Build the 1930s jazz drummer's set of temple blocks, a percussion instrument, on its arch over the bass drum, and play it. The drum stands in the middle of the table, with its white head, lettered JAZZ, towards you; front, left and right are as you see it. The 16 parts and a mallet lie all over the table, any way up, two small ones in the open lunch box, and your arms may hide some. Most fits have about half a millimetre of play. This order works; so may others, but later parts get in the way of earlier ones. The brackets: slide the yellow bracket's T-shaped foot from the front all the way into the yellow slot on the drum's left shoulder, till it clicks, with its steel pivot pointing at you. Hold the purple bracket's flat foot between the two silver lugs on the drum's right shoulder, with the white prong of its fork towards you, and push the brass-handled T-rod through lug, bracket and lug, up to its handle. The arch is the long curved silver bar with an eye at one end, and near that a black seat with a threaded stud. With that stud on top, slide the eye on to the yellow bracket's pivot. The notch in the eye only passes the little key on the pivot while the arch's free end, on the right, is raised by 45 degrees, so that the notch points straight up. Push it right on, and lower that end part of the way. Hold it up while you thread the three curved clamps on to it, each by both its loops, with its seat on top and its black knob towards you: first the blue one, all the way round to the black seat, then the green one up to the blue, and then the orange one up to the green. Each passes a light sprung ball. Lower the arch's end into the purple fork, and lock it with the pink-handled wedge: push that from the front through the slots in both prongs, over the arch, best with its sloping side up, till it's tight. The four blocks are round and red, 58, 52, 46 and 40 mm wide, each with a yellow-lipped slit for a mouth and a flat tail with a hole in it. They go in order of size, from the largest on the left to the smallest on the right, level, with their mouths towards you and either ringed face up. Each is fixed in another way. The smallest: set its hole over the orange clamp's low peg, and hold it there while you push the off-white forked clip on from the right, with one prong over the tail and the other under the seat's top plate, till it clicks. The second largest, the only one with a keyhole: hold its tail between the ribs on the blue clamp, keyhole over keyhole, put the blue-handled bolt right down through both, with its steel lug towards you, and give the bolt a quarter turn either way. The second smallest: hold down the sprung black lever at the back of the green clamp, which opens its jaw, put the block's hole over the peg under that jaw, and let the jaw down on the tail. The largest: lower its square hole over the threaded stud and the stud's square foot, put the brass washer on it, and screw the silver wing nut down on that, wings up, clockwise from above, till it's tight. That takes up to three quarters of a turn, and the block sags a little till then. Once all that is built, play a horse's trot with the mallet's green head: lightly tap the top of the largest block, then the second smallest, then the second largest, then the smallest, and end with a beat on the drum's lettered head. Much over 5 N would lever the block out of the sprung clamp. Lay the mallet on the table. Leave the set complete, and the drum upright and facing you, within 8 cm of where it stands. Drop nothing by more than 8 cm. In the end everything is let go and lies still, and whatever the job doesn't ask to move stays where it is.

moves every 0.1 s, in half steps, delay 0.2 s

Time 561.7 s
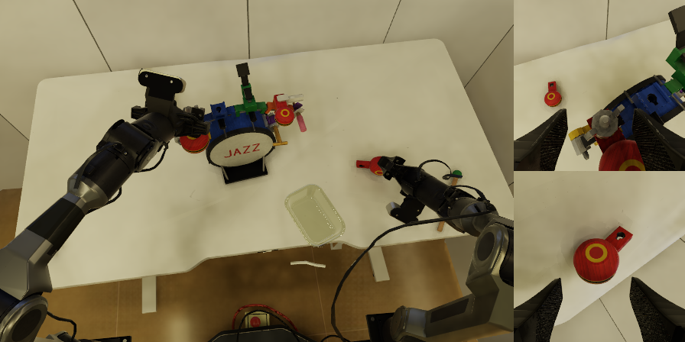C564 R581703354473564572417446517066 L464656363515565575598498482062

L511504505504456499500
L511504505504456499500
L509504505504456499500
L510502503504458499500
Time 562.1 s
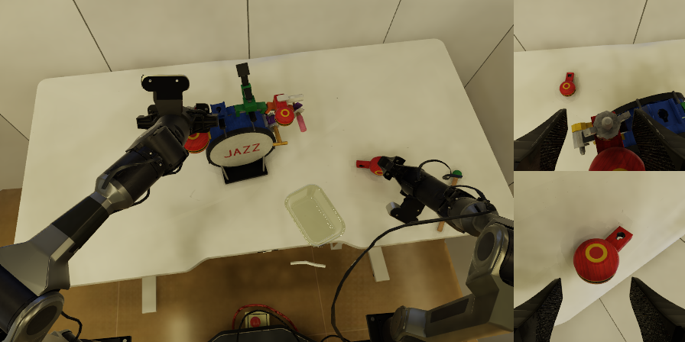C564 R581703354473564572417446517066 L463656363494565576599498510062

L512502503504458499500
L513502504504474501500
L514502502504490501500
L514500502
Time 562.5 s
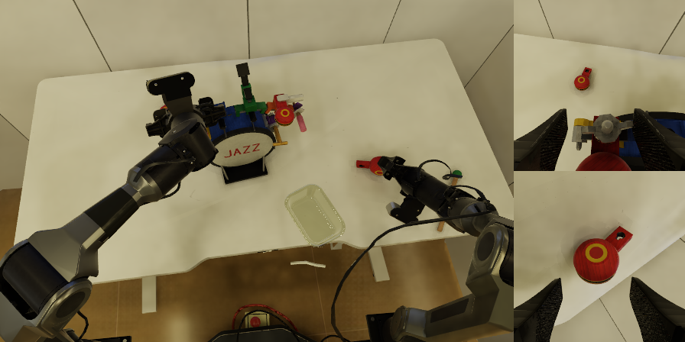C564 R581703354473564572417446517066 L463657363475565572594497535062

L517498505506504502500
L519498506506506502500
L519498506506506502500
L521498506504508501500
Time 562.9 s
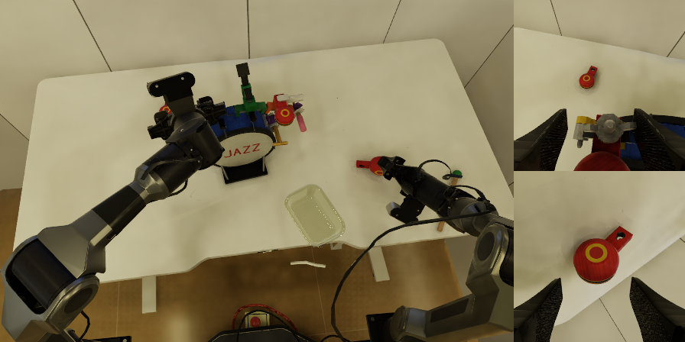C564 R581703354473564572417446517066 L462657363473564572593497538062

L521498506504508501500
L521498506503508503500
L520500504503508503500
L520502504503508503500
L520502504503508503500
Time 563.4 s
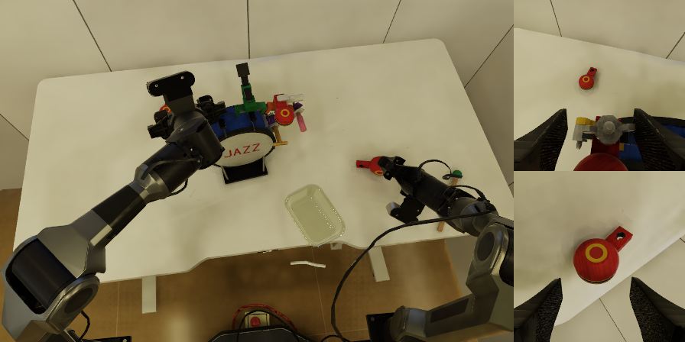C564 R581703354473564572417446517066 L463657363473564572593496538062

L520502504503508503500
L520502504503508503500
L520502504503508503500
L516502503503506503500
L510502503
L508502502
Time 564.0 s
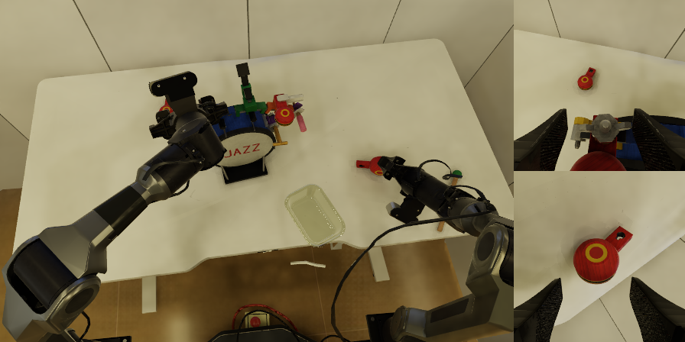C564 R581703354473564572417446517066 L464657363473563573593498536062

L506504502
L506504502
L506504502
L506504502
L506504502
L504502501
hold
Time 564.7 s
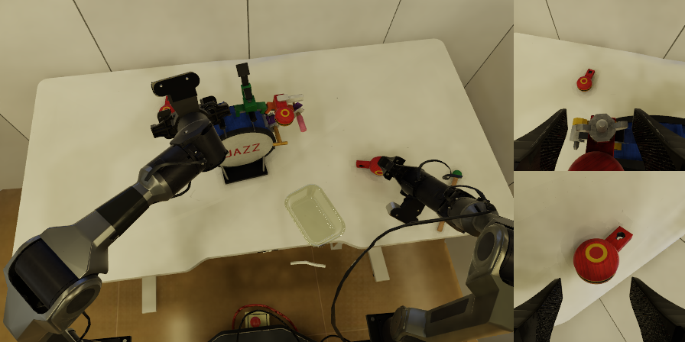C564 R581703354473564572417446517066 L464657363474563573593498535062

hold
hold
L502500501500500500495
L500500500500500500495
L500500500500500500493
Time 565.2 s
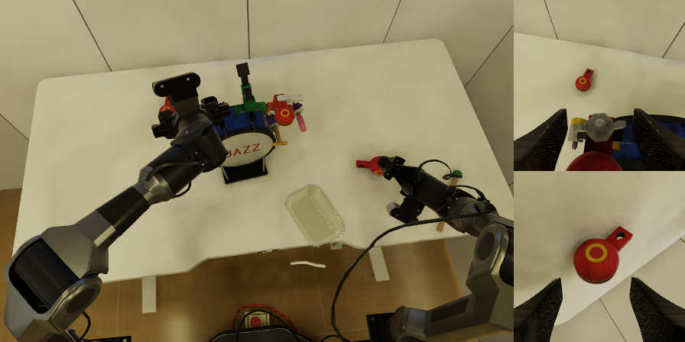C564 R581703354473564572417446517066 L464657363474563573594498535060

L500500500500500500493
L500500500500500500493
L500500500500500500493
L500500500500500500493
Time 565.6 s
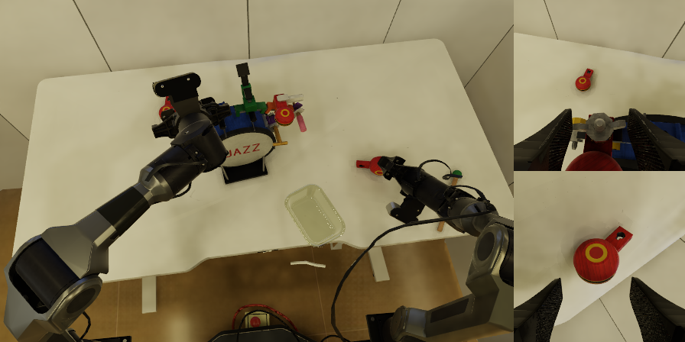C564 R581703354473564572417446517066 L465657363474563573594498535050

L500500500500500500493
L500500500500500500493
L502500501501500498493
L502500501501500498495
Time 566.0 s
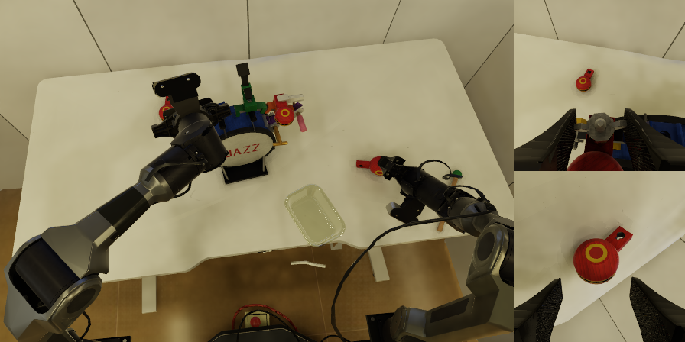C564 R581703354473564572417446517066 L464657363474563573594498535044

L502500501500500500506
hold
hold
hold
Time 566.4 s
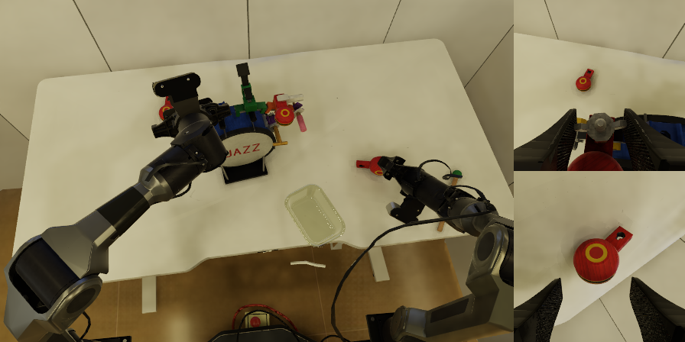C564 R581703354473564572417446517066 L464657363474563573594498535044

hold
L502500501500506500500
L502500501500510500500
L502500501500516500500
L502500501500518500500
L502500501500520500500
L502500501498520499500
L500500500500500500500
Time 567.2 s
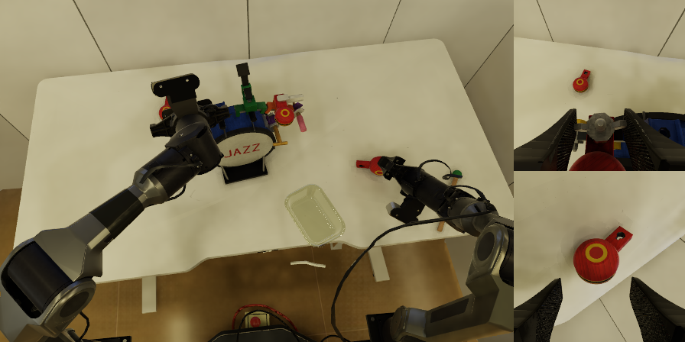C564 R581703354473564572417446517066 L464657363479562575596498528044

L500500500500500500500
hold
hold
hold
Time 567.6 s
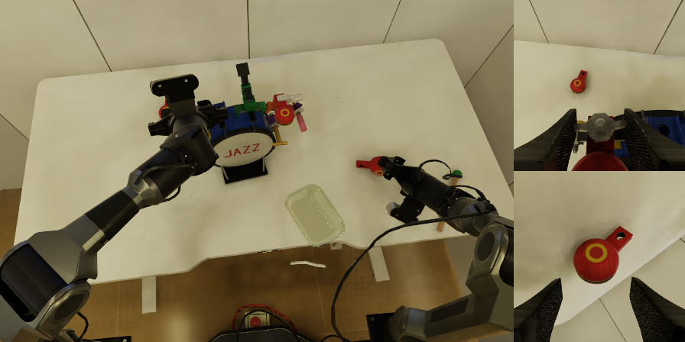C564 R581703354473564572417446517066 L465657364481562576597498526044

L501500498500504500500
L501500498500508500500
L502500499498510499500
L502500499498512499500
L500500500500500500500
L500500500500500500500
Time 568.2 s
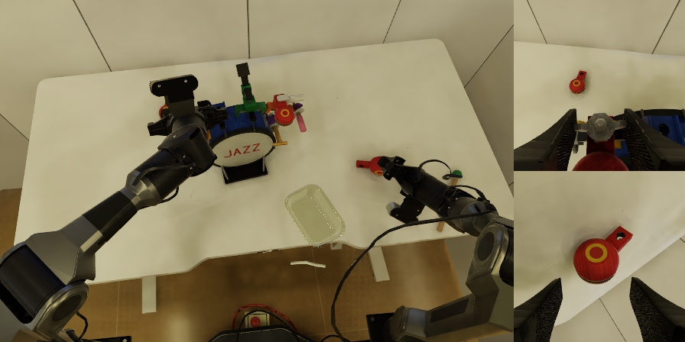C564 R581703354473564572417446517066 L465657364483562576597498524044

hold
hold
L500500500500500500516
L500500500500500500516
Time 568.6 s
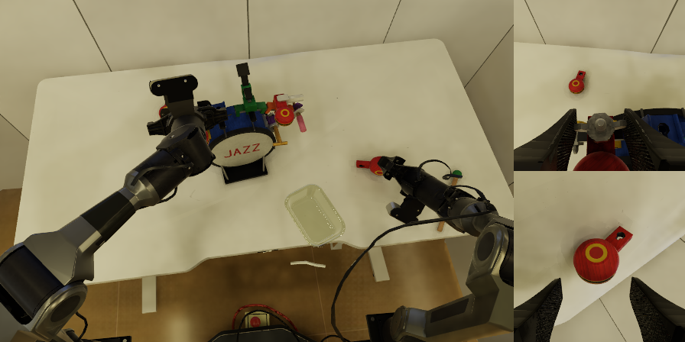C564 R581703354473564572417446517066 L465657364483562576597498523044

L500500500500500500509
hold
hold
hold
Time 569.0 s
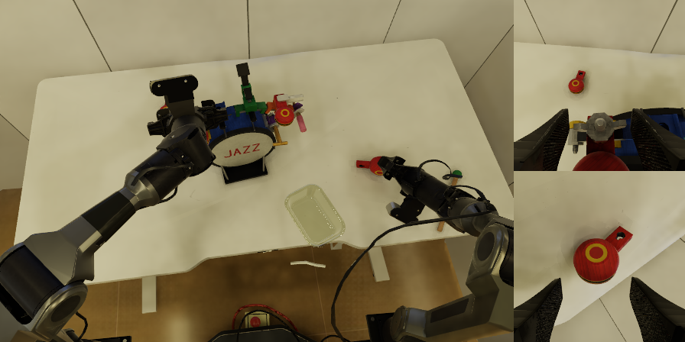C564 R581703354473564572417446517066 L465657364483562576597498523058

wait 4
L501492490
L504484480
L502472463498500501488
L494458448498498501488
L467456442493502508493
L446460443487506515500
L439472451487506517500
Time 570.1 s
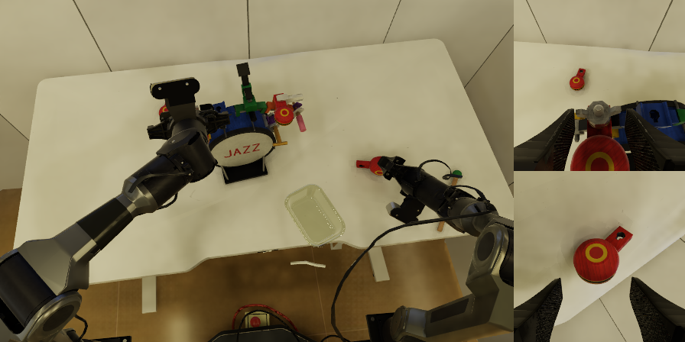C564 R581703354473564572417446517066 L465652358484563576598499522047

L428478454484504520500
L417480457481504522500
L409478455481506524500
L433484466485504516500
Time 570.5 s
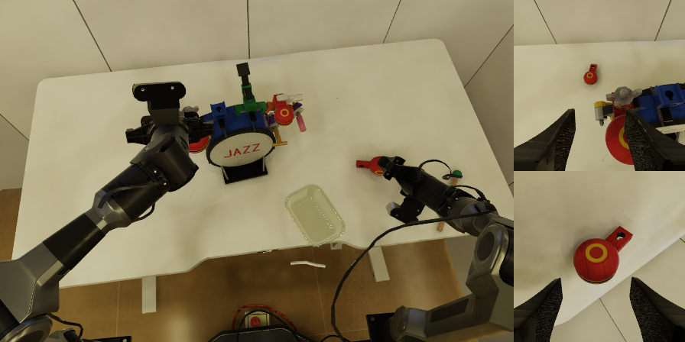C564 R581703354473564572417446517066 L457647350482567572598510516047

L435488465485506516500
L428490461484506518500
L420488454481508522500
L418506451478510519500
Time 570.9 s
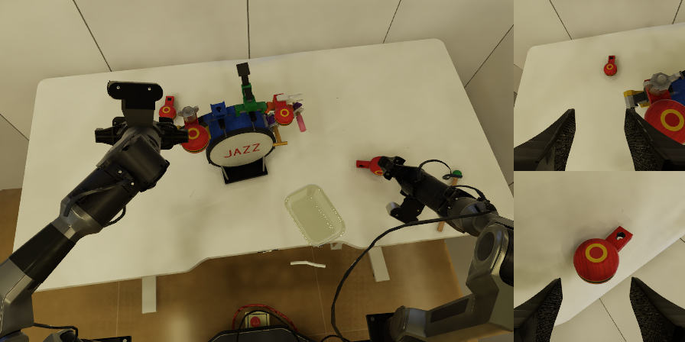C564 R581703354473564572417446517066 L446645345478570568597521510046

L423528451477512516500
L432540453477512514500
L440548456478514510500
L447552460479514508500
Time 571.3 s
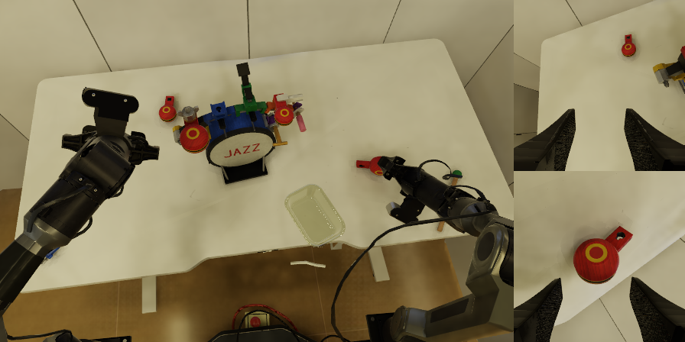C564 R581703354473564572417446517066 L433648338474576560595532500046

L449556460479516507500
L466536474486512504500
L464536473489512503500
L459542469486512504500
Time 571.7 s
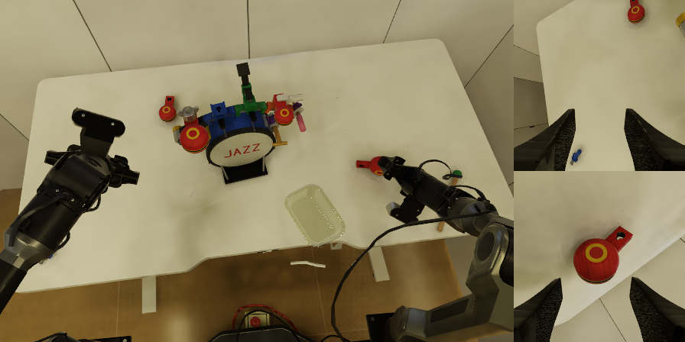C564 R581703354473564572417446517066 L425657332474581552592537489046

L450554465482514505500
L466538474486510504500
L466538474489510503500
L461542470486512504500
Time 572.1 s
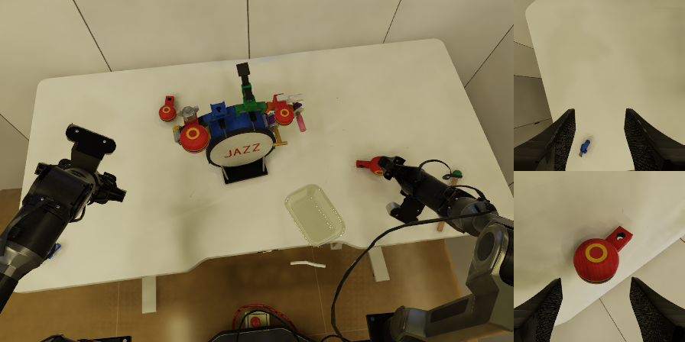C564 R581703354473564572417446517066 L418664327475585546590538479046

L450554463482514505500
L466538474486510504500
L466538474488510505500
L461542470486512504500
